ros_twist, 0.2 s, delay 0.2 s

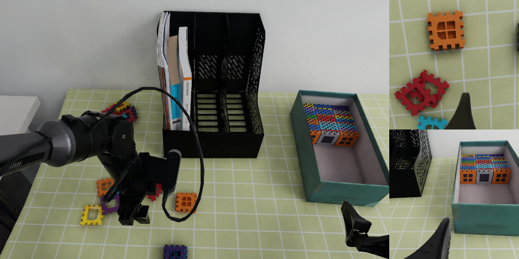R 169 -293 151, 93 3 -36, 1 -100 -5, 100. L 205 124 83, -6 -18 -98, -99 11 4, 56. Camera -55 34 629, 65 -1 -76, 1 -100 1

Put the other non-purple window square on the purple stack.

right_twist: {linear: {x: 0.000, y: 0.000, z: 0.000}, angular: {x: 0.00, y: 0.00, z: 0.00}}
right_gripper: {position: 0.100}
left_twist: {linear: {x: 0.105, y: 0.071, z: -0.001}, angular: {x: 0.25, y: -0.02, z: -0.15}}
left_gripper: {position: 0.056}
